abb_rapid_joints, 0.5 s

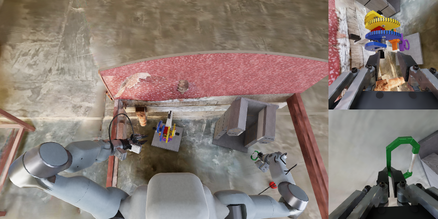R joints -57 21 -15 54 -65 27 -8, 309 -694 62, 28 -12 -95, 70 70 12, 6. L joints 87 59 -13 -134 -28 -24 -22, 351 127 465, 38 -66 -65, -72 24 -66, 30. Camera 53 30 1549, 40 -1 -91, -1 -100 0
T_ROB_R: MoveAbsJ [-57.4,20.7,-15.2,54.5,-64.9,27.2,-7.6], vmax, fine, tool0;
T_ROB_R: g_MoveTo 6.4;
T_ROB_L: MoveAbsJ [87.0,58.9,-12.6,-134.4,-28.1,-24.1,-21.8], vmax, fine, tool0;
T_ROB_L: g_MoveTo 30.5;

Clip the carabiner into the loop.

T_ROB_R: MoveAbsJ [-60.4,19.7,-12.7,62.8,-53.6,26.7,-14.0], vmax, fine, tool0;
T_ROB_R: g_MoveTo 0.0;
T_ROB_L: g_MoveTo 30.8;
